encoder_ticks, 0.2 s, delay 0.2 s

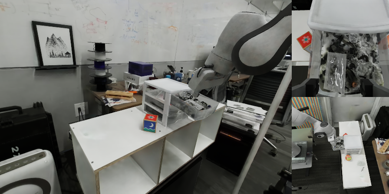R joints -3 5 4 -143 -3 166 51, 532 21 492, 32 1 -95, -1 -100 -1, 54. Camera 268 534 668, 71 -61 -37, -63 -78 7
2019,2101,2099,421,2009,3937,2625,54

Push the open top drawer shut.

2010,2098,2079,196,2031,4268,2566,53
